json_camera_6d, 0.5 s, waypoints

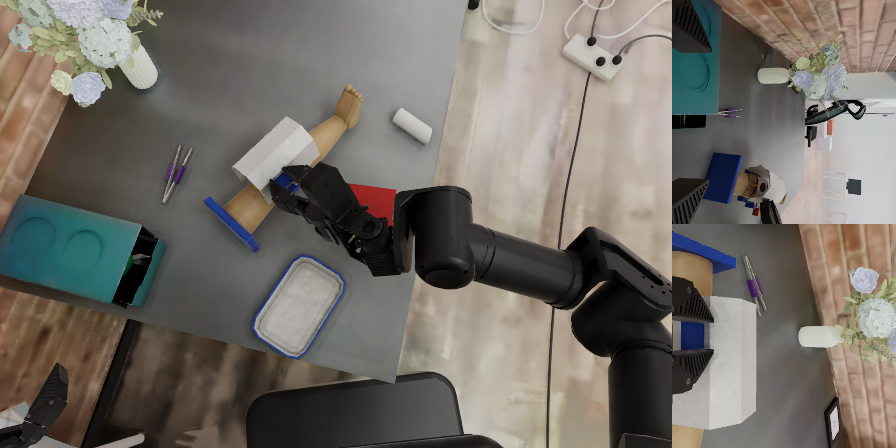R -92 -76 821, -63 -39 67, 68 -70 22, 26. L -424 166 651, 25 -80 55, 97 24 -8, 108. Camera 901, 0 -29 -96
{"right": {"position": [-0.092, -0.076, 0.821], "rotation": [-0.387, -0.593, -0.706, 0.677, -0.703, 0.220], "gripper": 0.026}, "left": {"position": [-0.424, 0.166, 0.651], "rotation": [0.066, -0.550, -0.833, 0.966, 0.243, -0.084], "gripper": 0.108}}

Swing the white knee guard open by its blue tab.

{"right": {"position": [-0.110, -0.099, 0.803], "rotation": [-0.399, -0.598, -0.695, 0.677, -0.704, 0.216], "gripper": 0.023}, "left": {"position": [-0.424, 0.166, 0.651], "rotation": [0.066, -0.550, -0.833, 0.966, 0.243, -0.084], "gripper": 0.108}}
